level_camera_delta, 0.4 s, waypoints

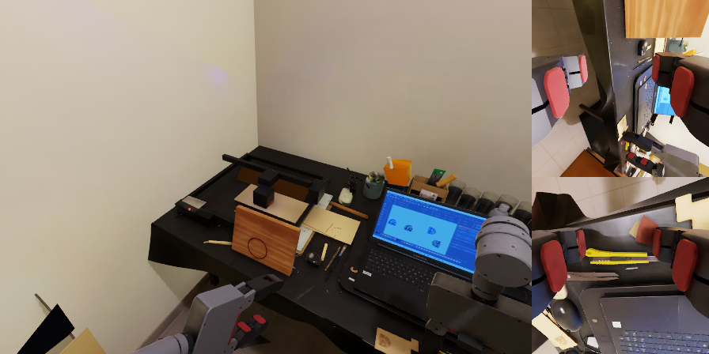R 480 773 254, 14 98 -13, -72 19 66, 106. L -1 701 399, 55 57 61, 38 -82 43, 106. Base. Camera 802, -1 56 83, 100 1 0

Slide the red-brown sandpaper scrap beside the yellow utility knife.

R505500497 L500500500500500500500 B500500500
